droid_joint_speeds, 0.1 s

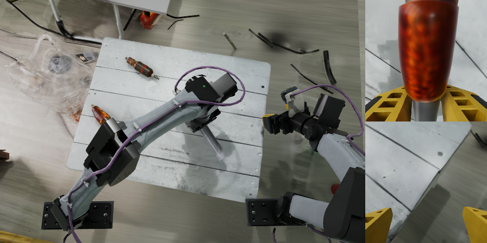R joints -18 84 32 -7 -30 -32, 310 -321 43, 57 35 -75, 42 -90 -10, 82. L joints -53 136 118 -70 0 -87, 280 -64 51, 1 -2 -100, 56 -83 3, 29. Camera 49 -2 883, 27 -1 -96, -1 -100 1

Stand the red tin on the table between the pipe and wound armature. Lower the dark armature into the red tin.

[-1.25, 0.44, -0.17, 0.27, -0.51, -0.78, 0.12, -0.04, 0.17, -0.05, 0.21, -0.02, -0.05, 0.84]
